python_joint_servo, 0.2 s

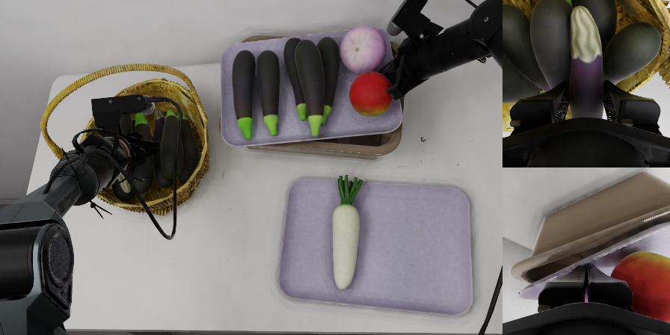R joints 10 135 -111 44 55 -68, 518 -81 109, 22 61 -76, -85 50 16, 0. L joints 7 106 -54 48 14 -46, 416 378 95, 53 26 -81, -17 97 20, 37. Camera 0 3 863, 42 16 -89, 3 -99 -17
right.servo_j([0.176, 2.364, -1.940, 0.766, 0.956, -1.181])
right.gripper.move(0.000)
left.servo_j([0.129, 1.849, -0.934, 0.835, 0.236, -0.804])
left.gripper.move(0.037)

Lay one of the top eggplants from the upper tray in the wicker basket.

left.gripper.move(0.024)
